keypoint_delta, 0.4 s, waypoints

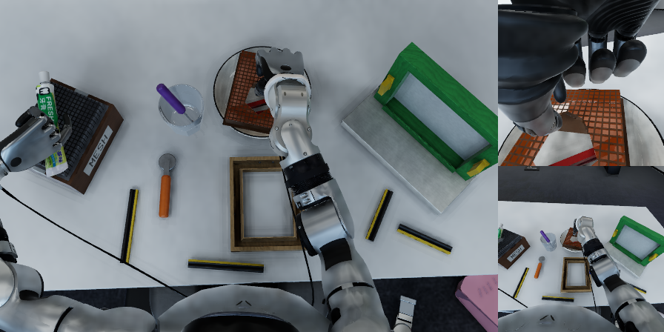R 19 854 374, -39 92 2, -6 0 -100, 20, tips 7 -76 135, 5 -109 135, 13 -74 87, 27 -78 83, 40 -81 75. L -338 825 292, -15 59 80, 97 -4 22, 55, tips -9 62 136, -10 132 133, 5 79 82, 19 82 79, 34 82 75. Camera 947, 0 97 25, 100 0 0

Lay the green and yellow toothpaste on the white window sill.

R485462494496506456527493435t499503501i499496501 L500505500480503493523500504t503509498i503488500
